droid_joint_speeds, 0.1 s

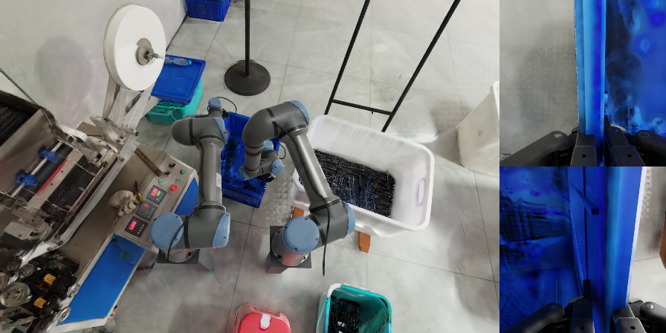R joints -67 -166 -102 -18 95 41, 453 -143 305, -29 -3 -96, -30 -94 13, 12. L joints -84 -181 -45 -50 90 23, 778 162 308, -10 -2 -99, -30 -95 5, 5. Camera -197 -46 1778, 46 0 -89, 3 -100 2

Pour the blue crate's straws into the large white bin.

[0.00, -0.07, 0.05, 0.02, 0.00, 0.00, 1.00, 0.00, -0.08, 0.09, -0.01, 0.00, 0.01, 1.00]
